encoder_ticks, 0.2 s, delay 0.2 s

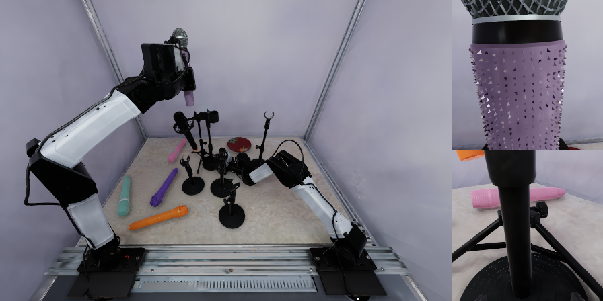R joints 38 155 94 56 -21 -2, 477 63 30, 50 86 -9, 86 -51 -1, 57. L joints -43 101 122 -26 -37 -6, 435 146 508, 99 -9 -7, -9 -99 5, 38. Camera -167 3 662, 76 0 -65, 0 -100 0
2477,3815,3123,2680,1810,2024,57,1563,3203,3438,1756,1628,1975,38

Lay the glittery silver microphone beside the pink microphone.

2458,3705,2964,2754,1774,2021,58,1616,3124,3377,1567,1696,1881,0
